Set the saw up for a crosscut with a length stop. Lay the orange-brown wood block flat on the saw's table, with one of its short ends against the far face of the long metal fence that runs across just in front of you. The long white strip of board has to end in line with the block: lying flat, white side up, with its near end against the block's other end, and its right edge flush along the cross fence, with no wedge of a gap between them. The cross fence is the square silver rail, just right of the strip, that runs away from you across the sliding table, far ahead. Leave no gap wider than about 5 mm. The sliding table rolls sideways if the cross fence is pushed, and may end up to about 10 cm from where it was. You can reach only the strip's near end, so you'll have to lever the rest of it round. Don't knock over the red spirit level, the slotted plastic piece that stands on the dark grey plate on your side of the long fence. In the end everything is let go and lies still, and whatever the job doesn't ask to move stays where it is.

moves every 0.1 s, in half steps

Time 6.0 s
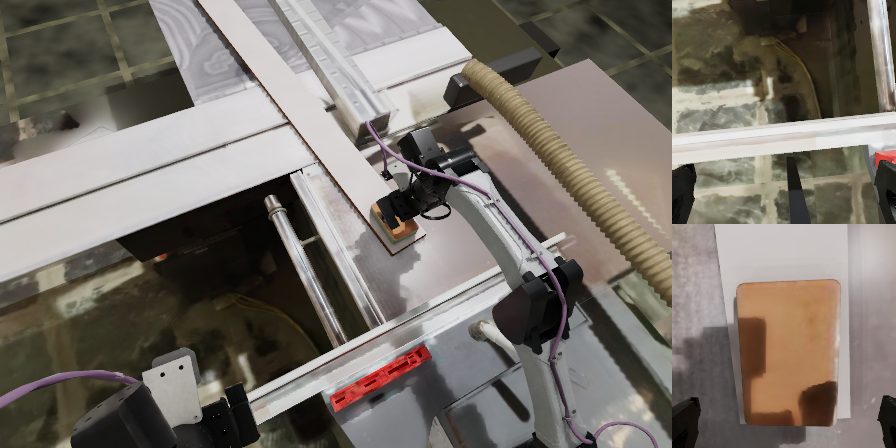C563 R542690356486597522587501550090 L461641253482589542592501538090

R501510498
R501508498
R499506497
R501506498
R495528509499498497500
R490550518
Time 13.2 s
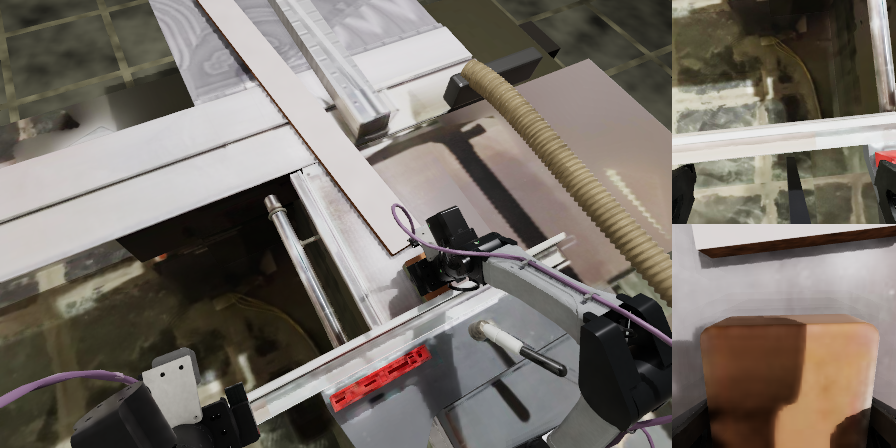C563 R558707325488597522588500547072 L461641253482589542592501538090

R502522492
R502528492
R502530492
R504532493
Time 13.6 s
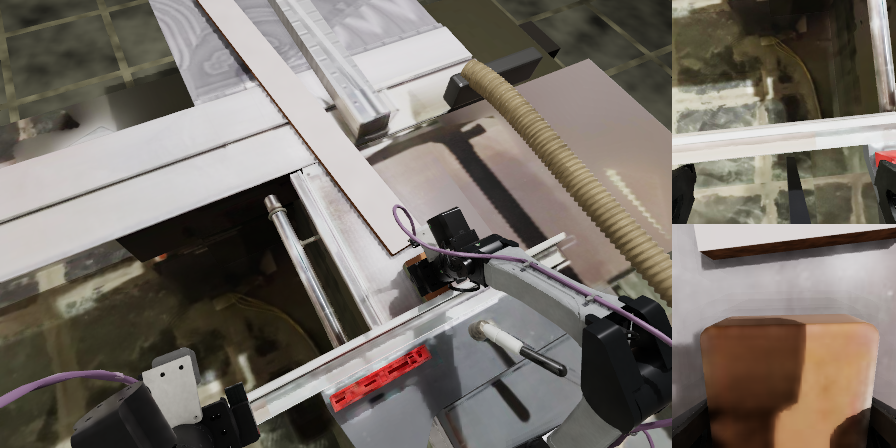C563 R558707325487596523588500547072 L461641253482589542592501538090

R504532493
R503532490
R502532492
R502532492
R504532493
R502532492
R503532490
R504532493
R505530491493500496490 L513510525504506499491
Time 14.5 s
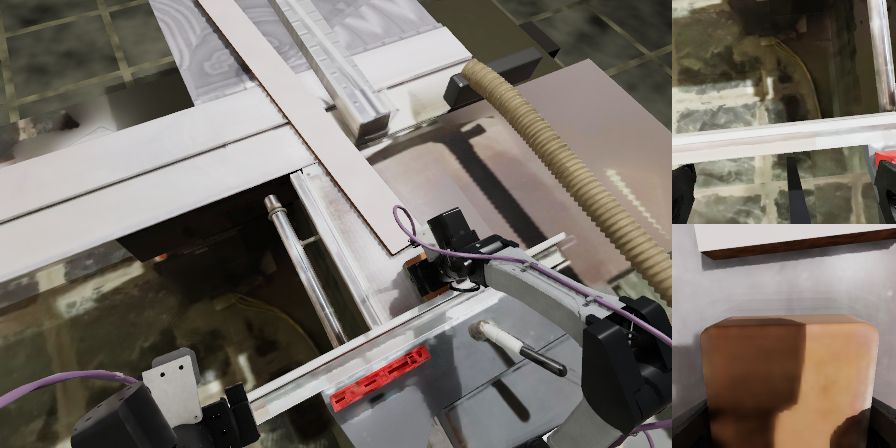C563 R558707325487596524588500547072 L461641253482589542592501538090

R506528489491500495490 L528520551506514500491
R506526487489500494490 L538528571511518499494
R506526487489500494490 L527520559509514499500
R507524485485500493490 L521518564511512497489
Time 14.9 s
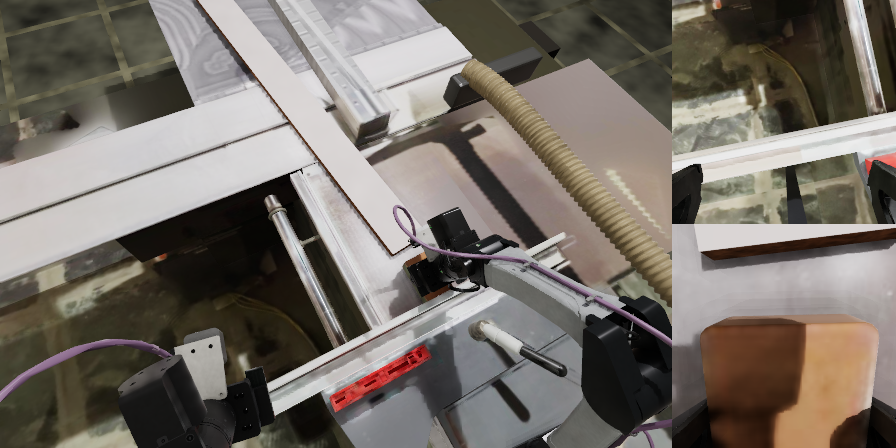C563 R558707325487596524588500547072 L466645260486588545596500529083

R507522483483500493490 L525520573513514498489
R508520482482500490490 L538526584514518496494
R508518482484500491490 L531520567512514495500
R506514487485500493518 L528518568514514496490
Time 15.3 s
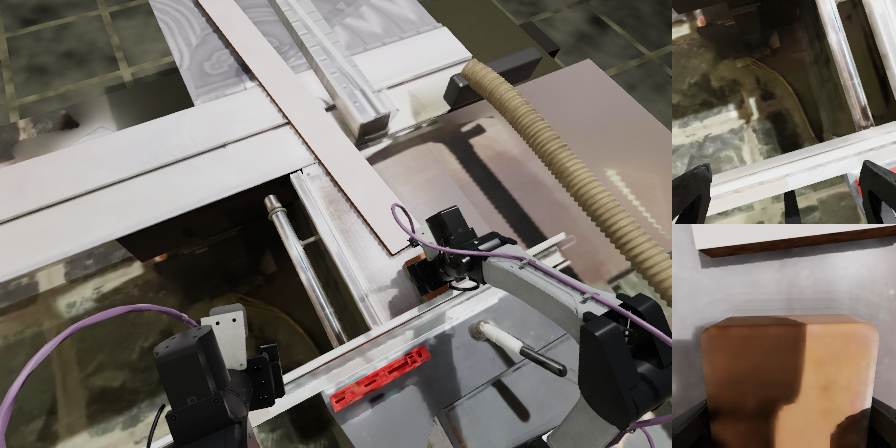C563 R558707325488597521588500547072 L470649270491586550598499520072

R504512493487502494518 L531518573516514497490
R503510497487502494516 L542526585516520497493
R502518494487500494500 L532522569512514495500
R506526487487500494500 L530518569514514496489
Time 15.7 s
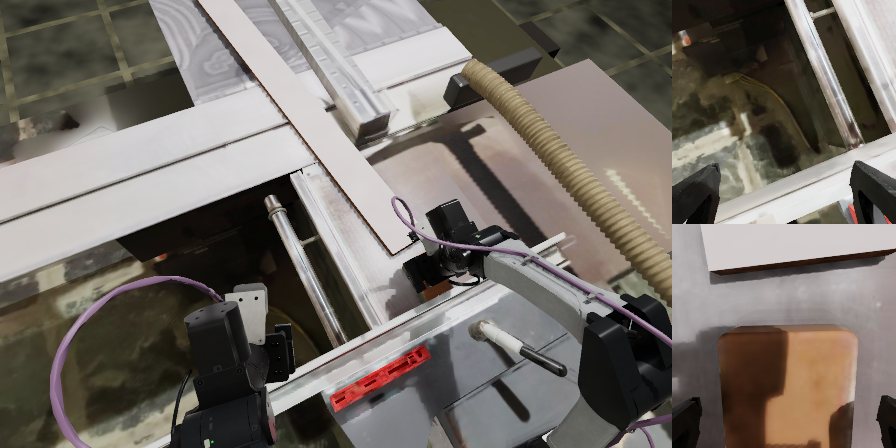C563 R558704326488597522588500547088 L475653279496584554599497512065

R510532482485500493500 L533516574516516497490
R510534482485500493500 L542522585516522497494
R508534482485500493500 L535522568512518495500
R507526483485500493500 L535522568512518495489
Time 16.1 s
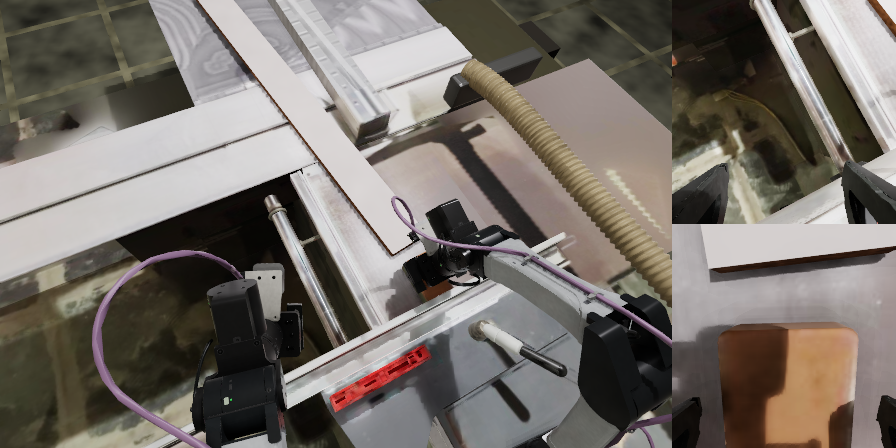C563 R558704326488597521588500547088 L480657290502581559600495504054

R507516485487500494500 L538518571514520496489
R506508489487500494500 L546522584516524497494
R506510489487500494500 L537518567513520498500
R502492492489500494500 L536512571517520499489
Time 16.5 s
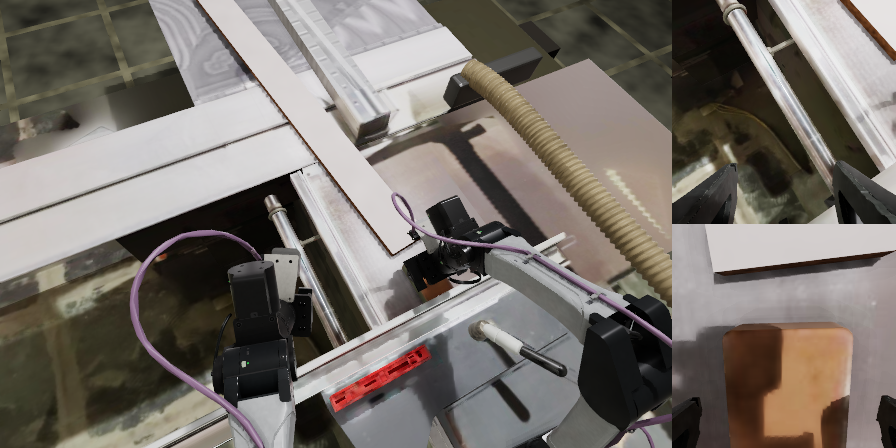C563 R558702327489597521588500547088 L485662299508579561600494495045

R502478492487500494500 L539506576519522500489
R501462496489500494500 L547512589519526500494
R504474493489500494500 L538506571515522499500
R510488495486500498491 L537498575519522500490
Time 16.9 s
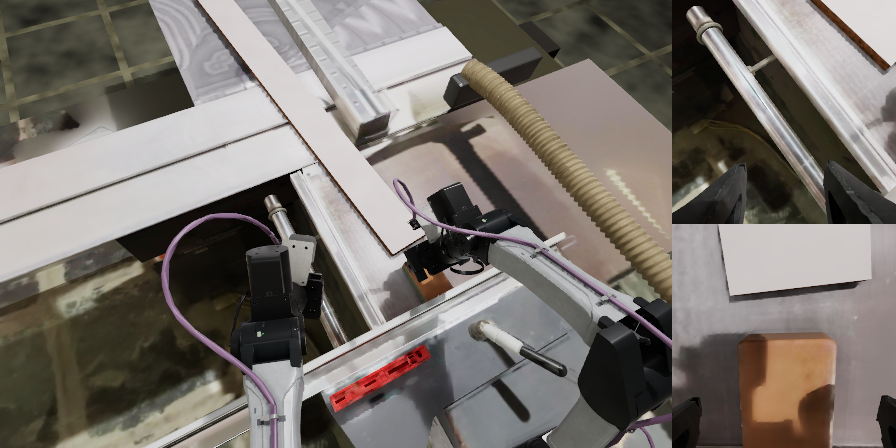C563 R556695329488597522588500547088 L490668308514578562599493487038

R513498500485502501491 L539492580521524499490
R511494512485502508495 L548496593523526499493
R508504509486500506500 L539498574520522498500
R507524511482498511483 L540502570520522498489
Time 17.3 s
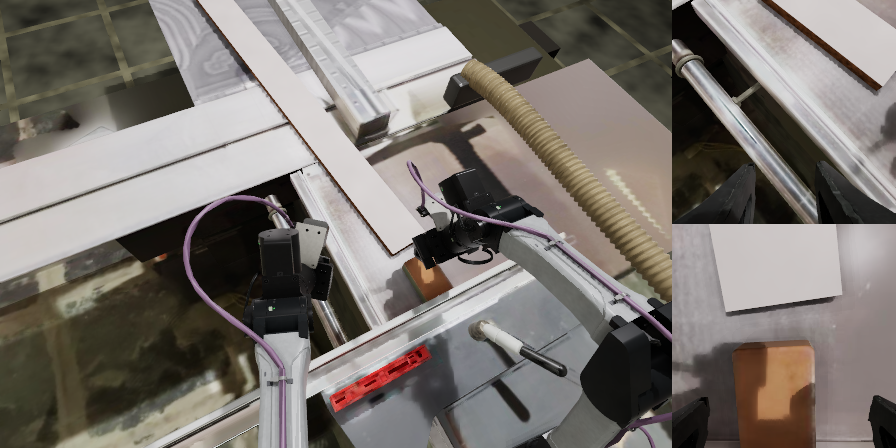C563 R558688333485596523590504544076 L496671318521574565597493477027

R508542515481496515483 L542500577520524498489
R509550524479496520491 L548502591521528499494
R506544519482496517500 L542500572519524500500
R499540523485494520482 L543504569517524499490
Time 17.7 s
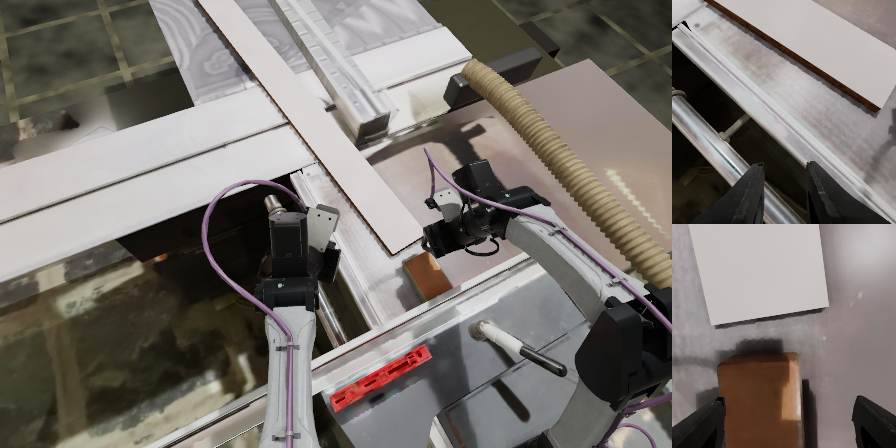C563 R561691338477596519590513542059 L500675329527570566594494467018

R495538528486494523482 L544502571518524497490
R496540539487494527491 L551504588521528499494
R497540528487496521500 L544506565518524497500
R498540527486496523482 L544516560515522499495
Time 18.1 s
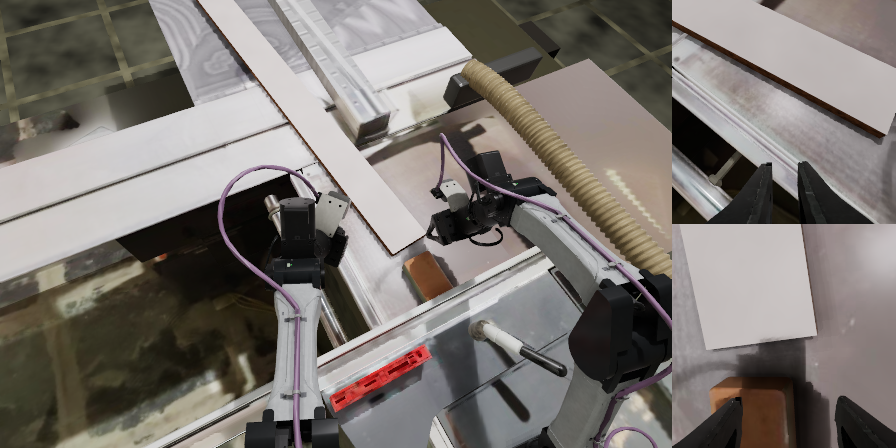C563 R563693344468593517588523540042 L505678339534566567591496458011

R495540528487494527482 L542518564515522499495
R495540536486494531491 L546520580518524497500
R502546540485496533482 L544538577515522499494
R502546540485496533482 L541552568511518497494
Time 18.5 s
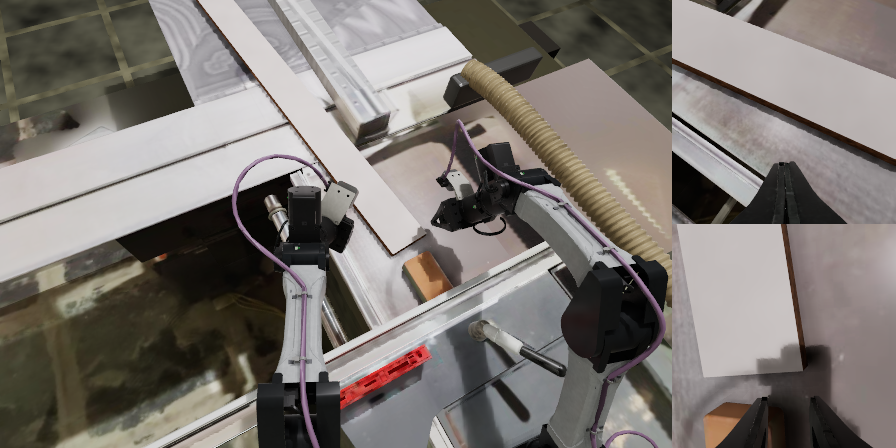C563 R564694353456588517585535539016 L510684350539563567587498451000

R498544533483494532491 L535556562509516499500
R493546523484494530494 L530560558509512499500
R491550514483494528494 L524562554509510499500
R491554503484494524500 L523564547507508498500
